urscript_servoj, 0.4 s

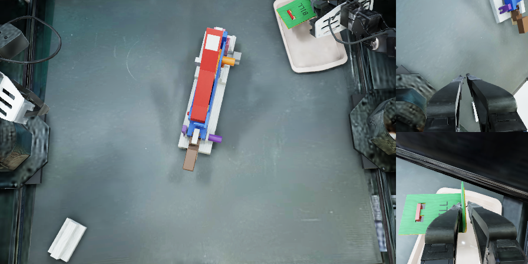R joints -57 -12 66 17 -25 -11, 310 -294 96, 79 37 -50, 43 -90 1, 4. L joints 7 -56 45 1 74 -49, 23 297 222, 7 -44 -90, -58 -75 32, 0. Camera -199 8 874, 24 0 -97, -4 -100 -1
servoj([-0.9934, -0.2119, 1.1550, 0.3006, -0.4403, -0.1997]) # right
rq_move(239) # right
servoj([0.1256, -0.9694, 0.7770, 0.0239, 1.2894, -0.8471]) # left
rq_move(255) # left

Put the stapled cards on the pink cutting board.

servoj([-0.9100, -0.1513, 1.2549, 0.6587, -0.6444, -0.3149]) # right
rq_move(255) # right
servoj([0.1264, -0.9640, 0.7789, 0.0240, 1.2872, -0.8471]) # left
